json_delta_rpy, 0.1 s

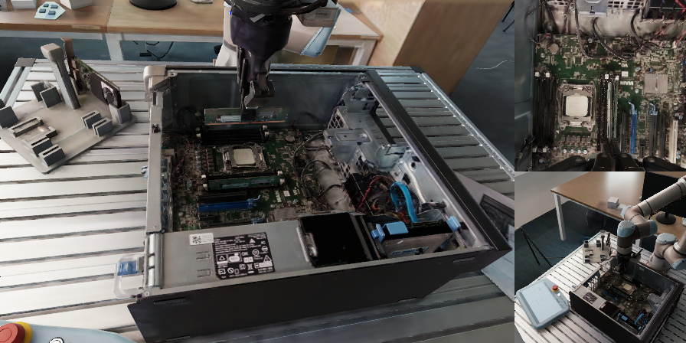R 391 -72 194, 0 0 -100, 100 2 0, 2. Camera 766 -171 493, -63 22 -75, 19 97 13

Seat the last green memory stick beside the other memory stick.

{"arm": {"position": {"x": -0.4, "y": -0.6, "z": -20.0}, "grip": 0.00}}
